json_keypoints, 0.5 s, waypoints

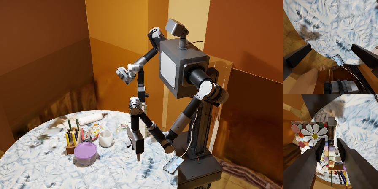R 283 0 275, 1 -1 -100, 28 96 0, 23. L 463 429 290, 0 2 -100, 0 -100 -2, 82. Camera 782 1414 1386, -28 -78 -56, -94 34 0
{"right": {"points": [281.8, 1.2, 395.3, 276.6, -20.4, 275.3, 288.7, 21.3, 275.2]}, "left": {"points": [463.1, 427.1, 409.7, 463.1, 378.5, 288.7, 463.5, 480.5, 290.8]}}

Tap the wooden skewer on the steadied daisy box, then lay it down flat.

{"right": {"points": [290.1, -6.7, 414.4, 285.1, -26.9, 294.5, 296.6, 12.9, 294.4]}, "left": {"points": [463.3, 427.1, 409.5, 463.2, 378.6, 288.5, 463.5, 480.6, 290.6]}}
